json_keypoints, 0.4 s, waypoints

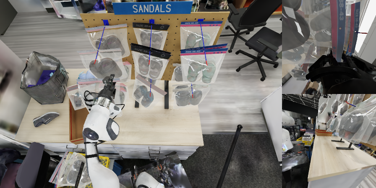R 567 4 709, 85 -47 -23, 25 -3 97, 38. Camera 10 -1 1447, 48 -12 -87, -35 -94 -6
{"arm": {"points": [465.1, 60.1, 737.4, 560.1, 4.7, 681.4, 574.7, 3.2, 737.4]}}

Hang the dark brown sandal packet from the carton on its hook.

{"arm": {"points": [455.2, 56.3, 778.5, 556.9, 0.6, 746.0, 560.8, 0.0, 765.6]}}
